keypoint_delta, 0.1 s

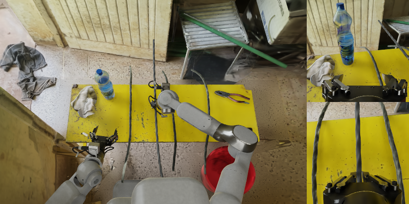R 36 1309 509, -17 95 25, 99 17 3, 12. L -206 1187 351, 10 57 81, 99 0 -12, 88. Camera 1407, 2 92 38, 100 -2 0

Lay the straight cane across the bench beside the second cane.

R482516503512503499489498499
